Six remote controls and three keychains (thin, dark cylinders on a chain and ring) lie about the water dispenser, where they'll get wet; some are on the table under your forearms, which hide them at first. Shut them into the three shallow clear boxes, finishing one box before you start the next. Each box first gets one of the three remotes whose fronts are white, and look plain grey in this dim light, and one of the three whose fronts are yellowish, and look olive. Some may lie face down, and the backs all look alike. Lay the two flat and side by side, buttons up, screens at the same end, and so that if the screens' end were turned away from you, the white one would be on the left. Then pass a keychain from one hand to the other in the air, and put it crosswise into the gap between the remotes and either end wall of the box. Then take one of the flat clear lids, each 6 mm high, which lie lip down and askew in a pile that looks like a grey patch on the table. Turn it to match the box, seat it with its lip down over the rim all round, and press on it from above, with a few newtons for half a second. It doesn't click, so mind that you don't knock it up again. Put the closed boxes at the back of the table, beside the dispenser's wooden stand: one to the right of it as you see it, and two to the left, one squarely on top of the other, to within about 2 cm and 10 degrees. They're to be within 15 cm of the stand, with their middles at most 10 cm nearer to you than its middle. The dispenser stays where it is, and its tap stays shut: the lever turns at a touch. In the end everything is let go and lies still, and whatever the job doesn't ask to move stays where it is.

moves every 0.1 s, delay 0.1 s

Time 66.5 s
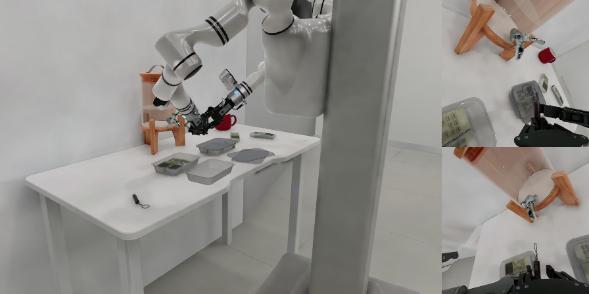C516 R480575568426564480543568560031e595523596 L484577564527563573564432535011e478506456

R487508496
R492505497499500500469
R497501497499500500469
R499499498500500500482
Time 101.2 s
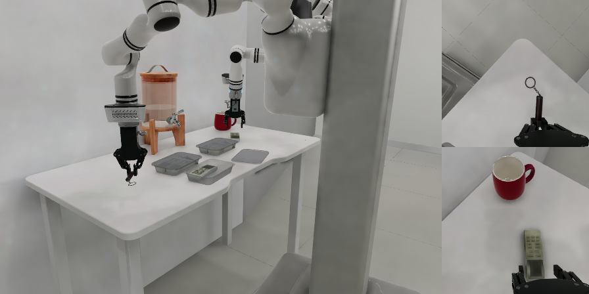C516 R515592636499597526600501500059e567510606 L437588477500600499400500493012e469479444

R503529506500498500500
R503523504
R503517501
R501513501
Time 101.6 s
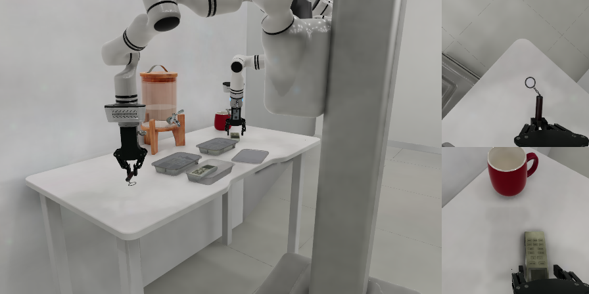C516 R516600638499596526600501501059e568512604 L437588477500600499400500493012e469479444

R501512501
R500507500500499499471
R500503499500499499471
R499501499500500500481
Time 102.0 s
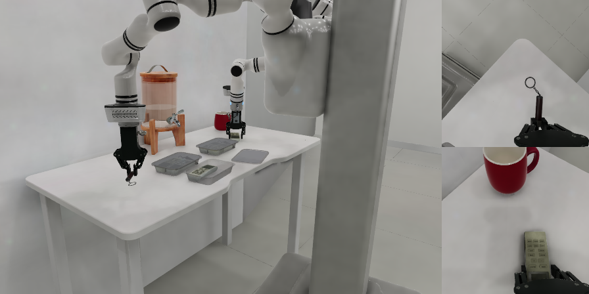C516 R516603638500597526600500501043e567512603 L437588477500600499400500493012e469479444

R500501499500500500488
R500501499500500500488
R500501499500500500488
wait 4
R500488499
R500475499
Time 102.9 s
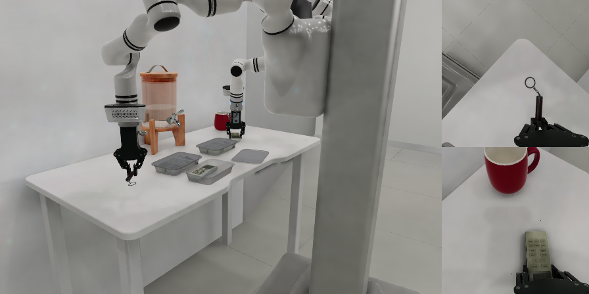C516 R516601637500597526600500501043e567511604 L437588477500600499400500493012e469479444

R497459491499493500490
R497451481498486499490
R492464462497474498490
R491479448497466497490
